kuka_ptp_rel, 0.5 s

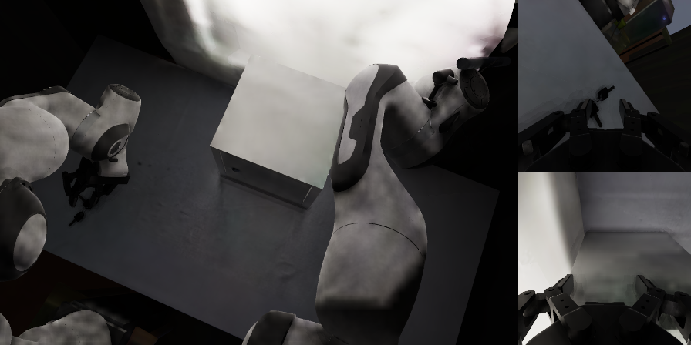R joints 19 34 -20 -89 39 116 27, 691 -127 201, 0 40 -92, -100 -3 -1, 85. L joints 7 27 7 -131 19 111 88, 300 404 42, -73 19 -65, -43 61 66, 40. Camera 305 -75 1084, 22 10 -97, 41 -91 0

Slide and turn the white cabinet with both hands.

R: PTP_REL {A1 -0.46, A2 -0.04, A3 0.58, A4 0.00, A5 -0.34, A6 0.18, A7 0.16}
R: GRIP(85.0)
L: PTP_REL {A1 -0.92, A2 0.03, A3 0.84, A4 -0.07, A5 -0.41, A6 0.23, A7 0.36}
